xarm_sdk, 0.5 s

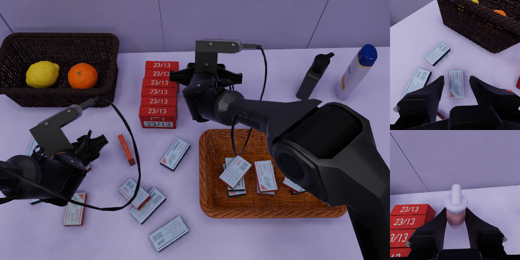R 530 -52 78, 82 -4 -57, -6 -100 -1, 35. L 314 254 46, 50 34 -80, 58 -82 1, 58. Camera 32 -19 685, 47 -1 -88, -1 -100 0
right.set_servo_cartesian([530.1, -51.8, 77.9, -179.2, -55.2, -3.9])
right.set_gripper_position(296)
left.set_servo_cartesian([314.3, 254.4, 46.2, 179.0, -36.9, 35.9])
left.set_gripper_position(493)

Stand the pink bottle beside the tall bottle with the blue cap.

right.set_servo_cartesian([511.9, -85.2, 82.2, -185.4, -54.9, 1.6])
right.set_gripper_position(203)
left.set_servo_cartesian([314.1, 254.3, 46.3, 179.0, -36.9, 35.8])
left.set_gripper_position(498)
